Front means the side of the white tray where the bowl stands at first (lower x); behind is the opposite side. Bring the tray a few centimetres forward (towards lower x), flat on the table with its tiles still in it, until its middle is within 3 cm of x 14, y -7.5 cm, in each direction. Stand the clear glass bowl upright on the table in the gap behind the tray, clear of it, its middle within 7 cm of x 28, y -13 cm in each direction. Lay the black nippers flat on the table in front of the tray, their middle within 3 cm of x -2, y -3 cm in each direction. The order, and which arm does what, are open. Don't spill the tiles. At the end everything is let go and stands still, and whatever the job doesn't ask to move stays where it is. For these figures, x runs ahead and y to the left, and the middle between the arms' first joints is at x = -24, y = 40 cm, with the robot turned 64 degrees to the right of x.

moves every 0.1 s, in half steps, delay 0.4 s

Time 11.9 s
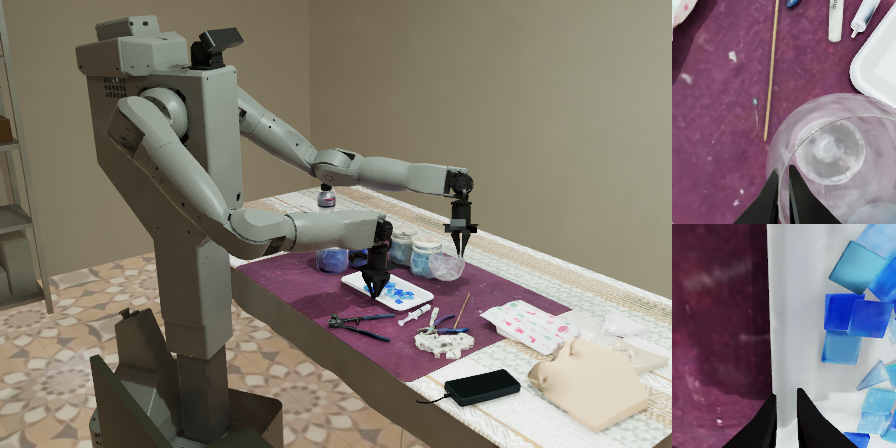C520 R529722683498600503578500562012e443651619 L593696697498594465404508527006e496648763

hold
R500500500500500500523 L502508499
R500500500500500500523 L503514501
R500474500502500499515 L504528505
R500448500 L505536509
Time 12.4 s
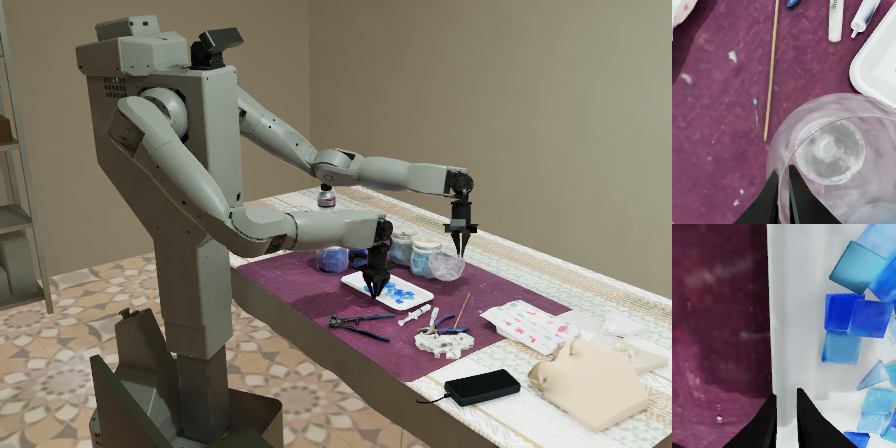C520 R529721683498600503578500563012e444649618 L593696697498594465404508527006e496648763

R490414484499484498540 L505540507
R492384467499466496540 L503542503
R471404427499458496540e480432410 L503536501
R458442396498460494523e454436393 L503528501
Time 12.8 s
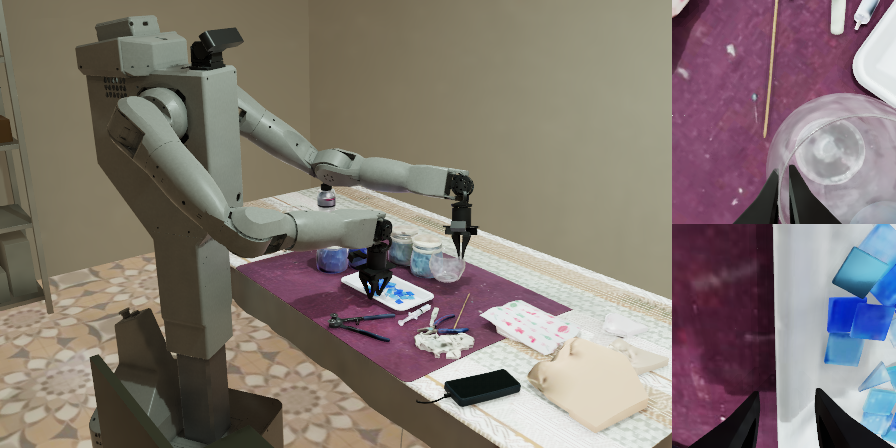C520 R528720683496600503578501563034e444648617 L594698698498594465404508527006e496648763

R435482370497460497512 L503518501
R424502362497460499500e409462391 L504514499
R427534371497458499500e407478409 L504506499
R431556382497454499500e409490425 L503502497
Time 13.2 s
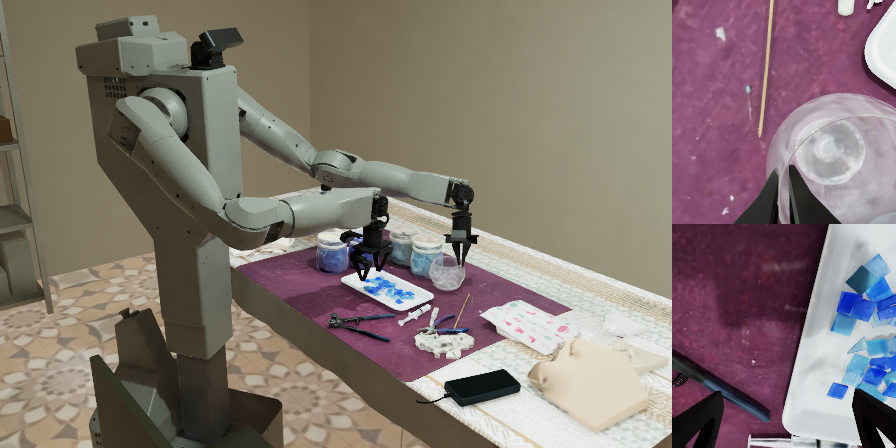C520 R524701678498600503561499579083e442640607 L594706700497594465404507527006e496649761

R453568419497462499500 L501502497501502497536
R473570461498472501500 L501500497501502497536
R487544500501484502500 L501500497500502500528
R497514516503492501500 L500502500500500500508
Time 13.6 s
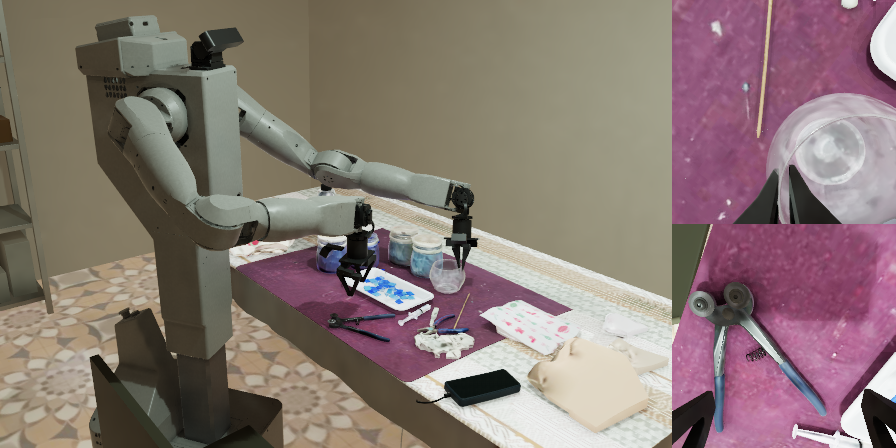C520 R513704656499600501537499593089e429634590 L595708700497594465404507527006e496648760

R503498509
R504494500 L498504501
R503496501
hold
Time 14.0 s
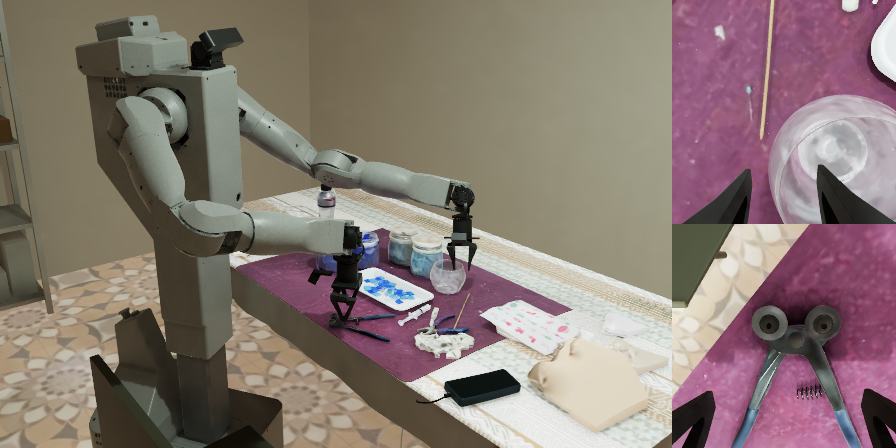C520 R507715647499600499521501598089e422636585 L595707700497593464404508527040e496648760

hold
hold
hold
hold
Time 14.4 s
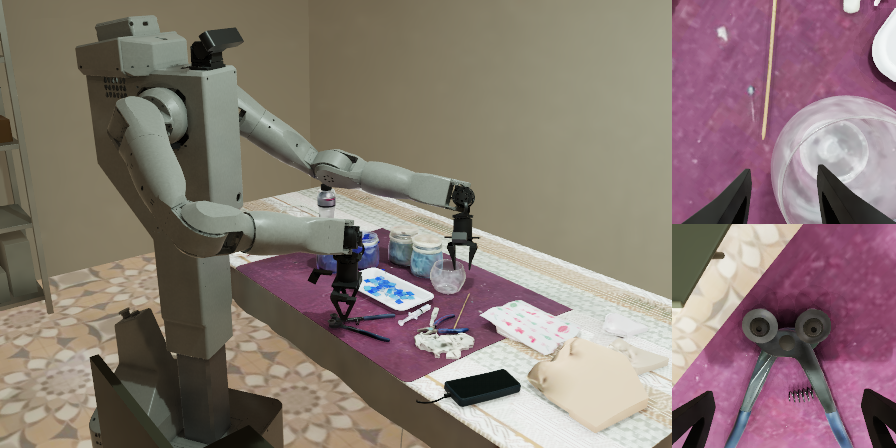C520 R507715648499600500520501598089e422636586 L595707700498593464404508527040e496648760

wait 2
R504524500 L500486506
R511548500500498500500 L502470510
R506560500 L503444520
R493562505501496502500 L505426532
R489542504501498504460 L507414538
R492518503501500502460 L509414537
R497506499498500501460 L506432528
R499502503500500500460 L505446519
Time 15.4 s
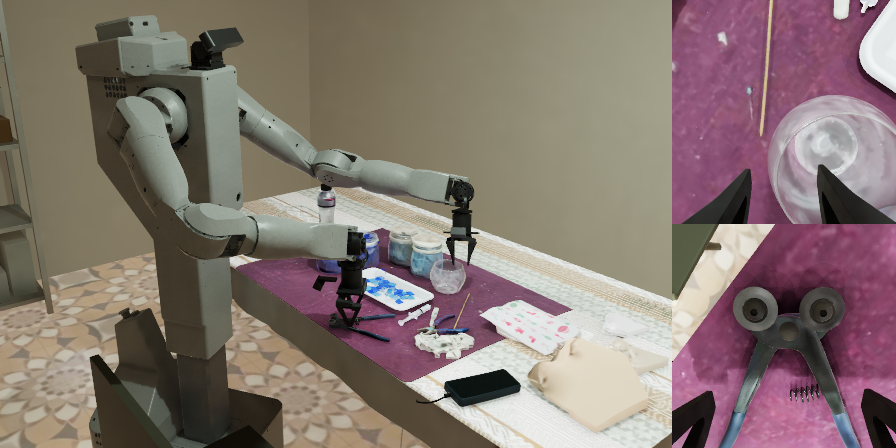C520 R510721647501600500519500598089e423638588 L594701701497594465404507528040e496648763

R498504501501500502461 L503470509e508484523
R498502501500500500467e506492498 L501486502e507488514
R498502501500500500467e506492498 L504494505
R499500498500500500467 L506492504
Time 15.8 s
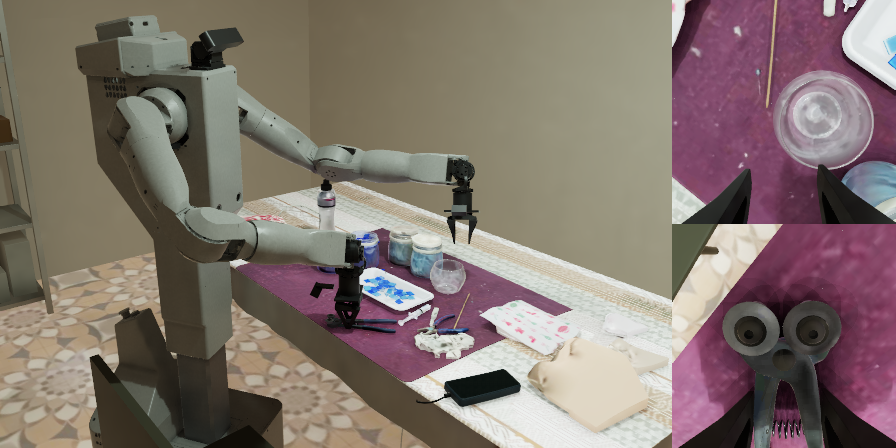C520 R509725648500600501518500598037e423640589 L595687707498594465404508527040e498646770

L503496501
L503496501
hold
R500484500
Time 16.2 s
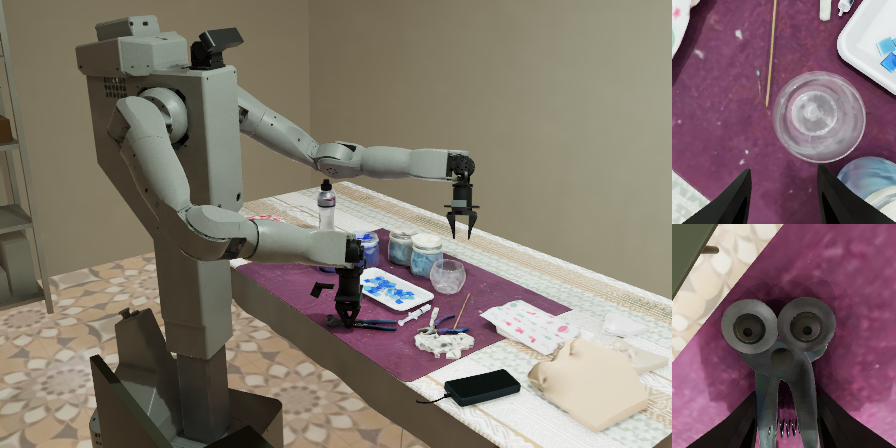C520 R509725648500600500518500598035e423639589 L595685707497593464404507528040e499645772

R498466501500504500490
R497440510500514500490
R504414516499524498490
R498422552500526496490
R487444581500526496490
R468476610503524497490
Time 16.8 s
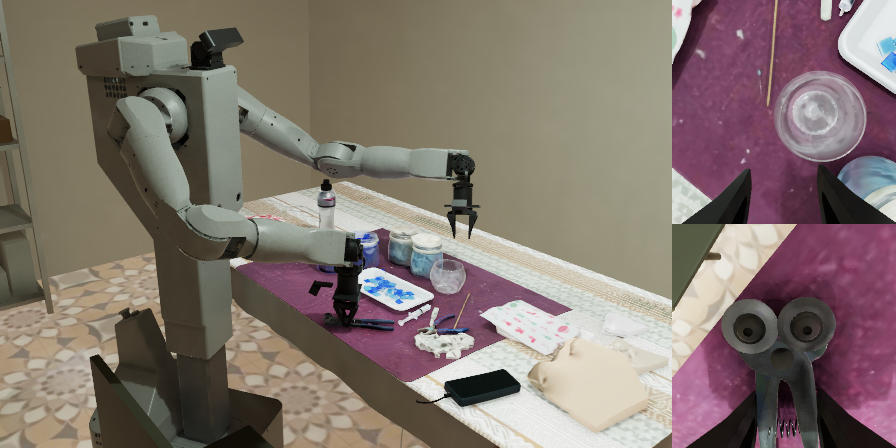C520 R507723649497600500521501598035e423639588 L595684707497593464404507528040e499644772

R463494625504524499490
R462514618503524501490
R467524608502524499490
R478536574504518499490
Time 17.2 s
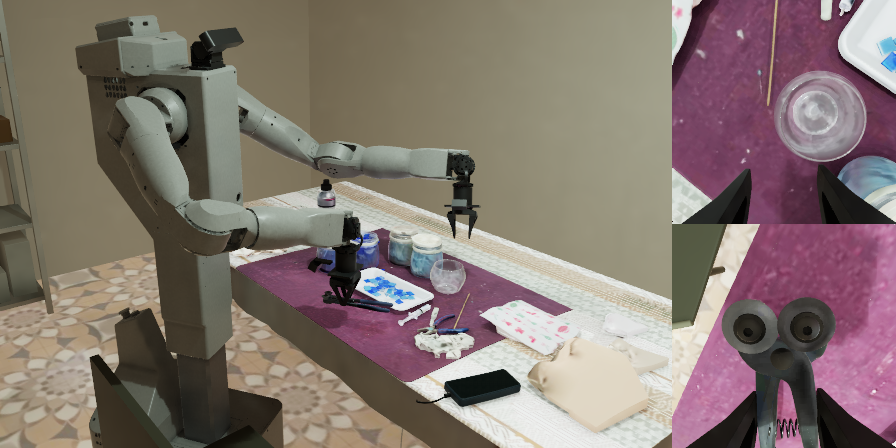C520 R505710656499600498541502591035e425637588 L595684707497593464404508528040e499644772

R489544540502512499490
R500542513500506500490
R505540496
R506526498
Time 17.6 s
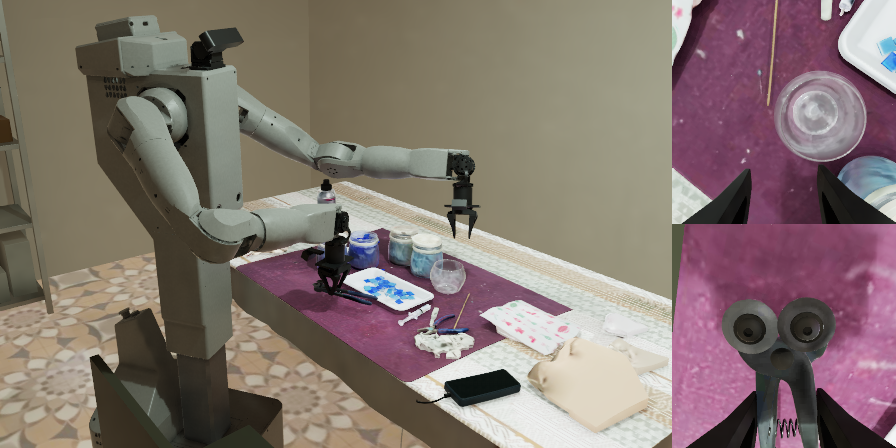C520 R498714678498600500556501583035e429644596 L595684707497593464404508528040e499644772

R504518500
R504506505
R506500504
R504498505
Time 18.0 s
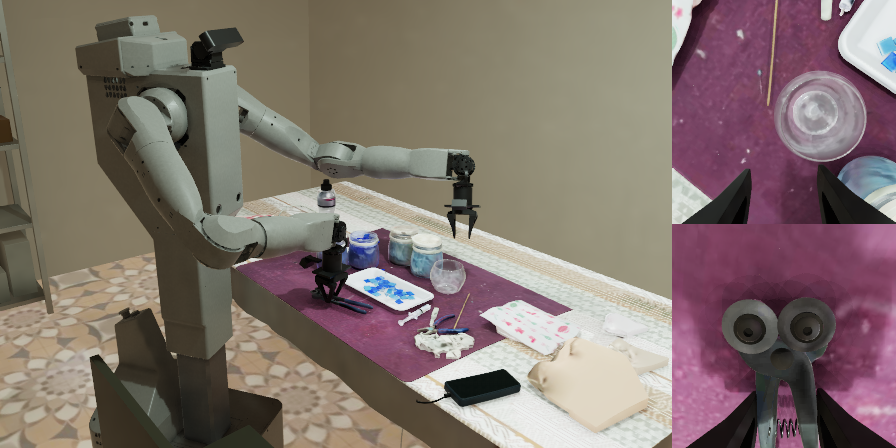C520 R496723680497600500560502580035e428649600 L595684707497593464404508528040e499644772

R503498503
R503496503
R503498503
R503498501
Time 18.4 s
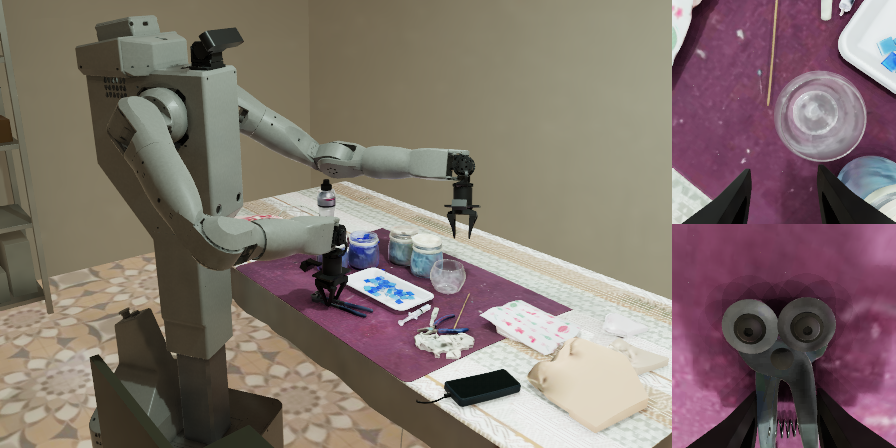C520 R497725680498600500560502580035e428649600 L595684707497593464404508528040e499644772

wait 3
R503498501499500498526
R501498502499500498526
R501498502500500500524
R498502501500500500506
R499504498
R499502496
hold
R499484498
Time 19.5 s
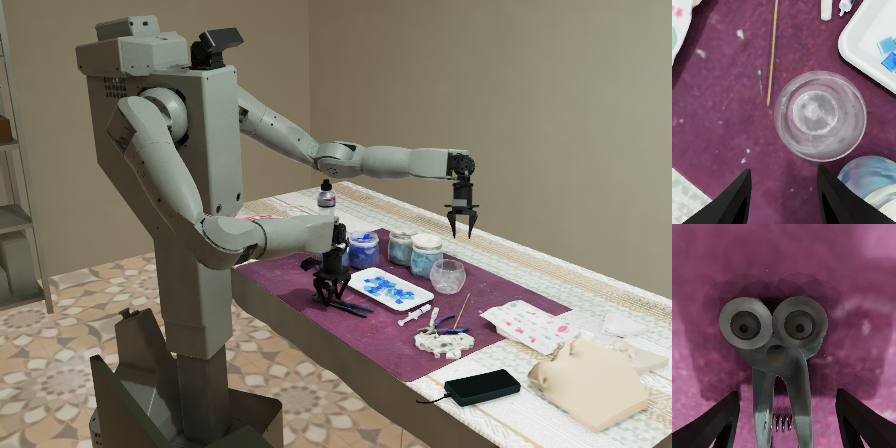C520 R497724681499600500559501581059e428649600 L595684707497593464404508528040e499644772

R500464500
R500434500
R506410498
R505402496
R505402496
R501424497
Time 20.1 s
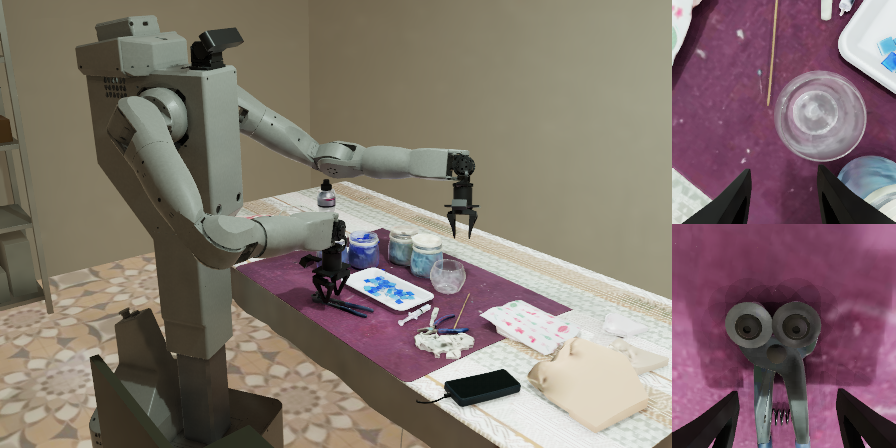C520 R497720682499600500559501581059e429648600 L595684707497593464404508528040e499644772

R501444497e519450482
R499474498e514460486
R502486495
R507492495
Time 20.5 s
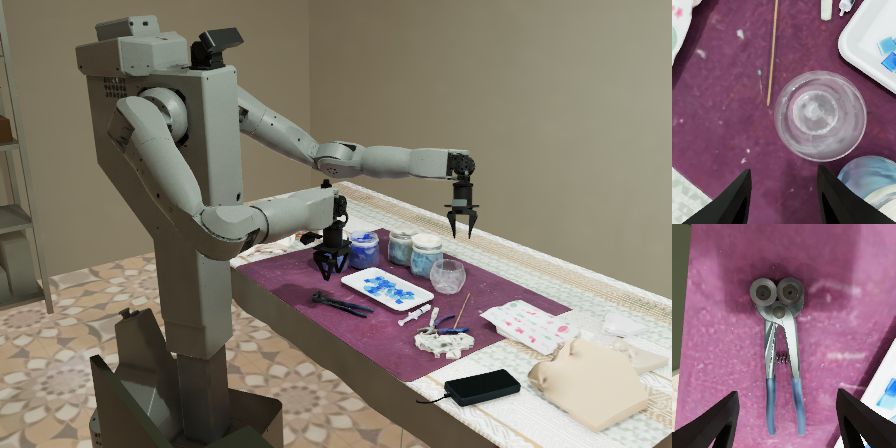C520 R498702682499600500559500581059e431642596 L595684707497593464404508528040e499644772

hold
R497504499
hold
hold
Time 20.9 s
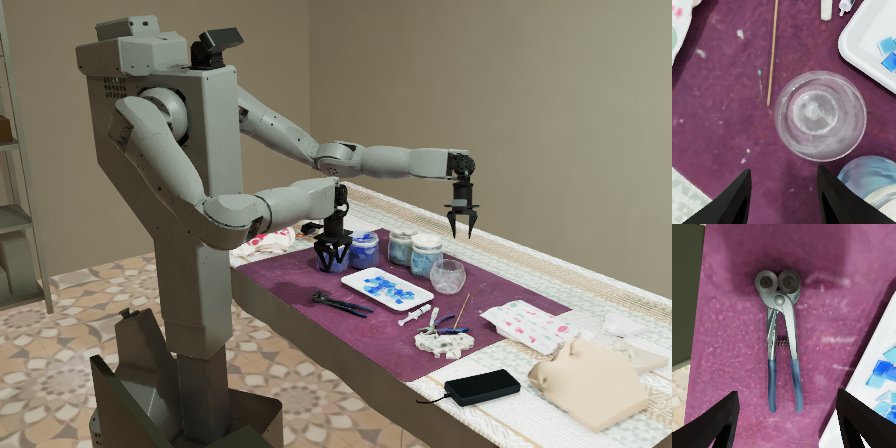C520 R498696681500600500559500581059e434636594 L595684707497593464404508528040e499644772

hold
hold
hold
hold
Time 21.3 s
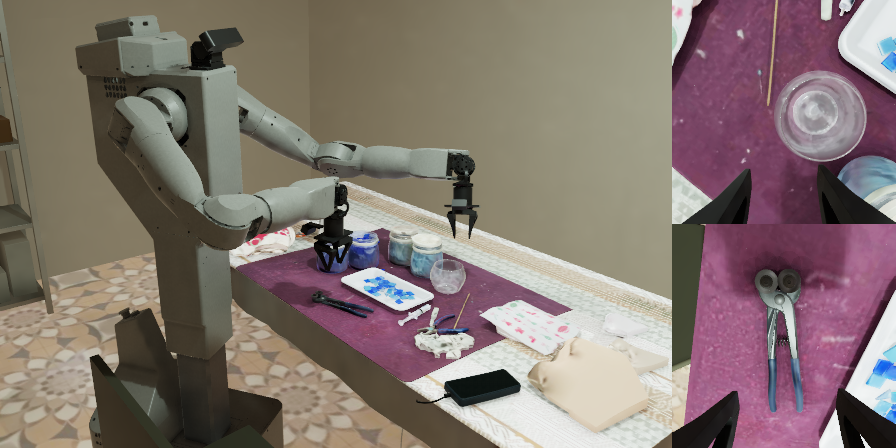C520 R498696681500600500559500581059e434636594 L595684707497593464404508528040e499644772

hold
hold
hold
hold
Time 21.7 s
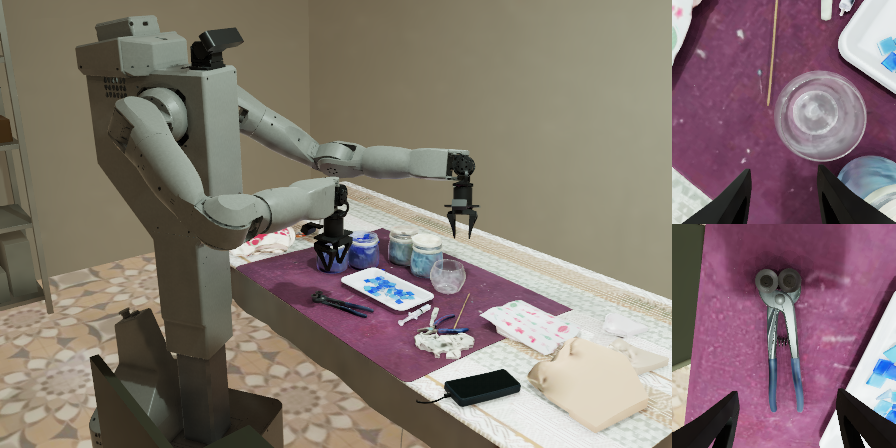C520 R498696681500600500559500581059e434636594 L595684707497593464404508528040e499644772

hold
hold
hold
hold
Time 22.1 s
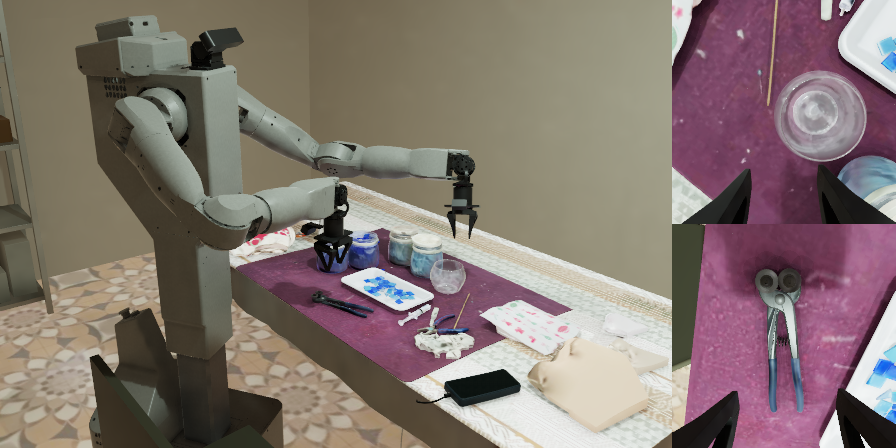C520 R498696681500600500559500581059e434636594 L595684707497593464404508528040e499644772

done
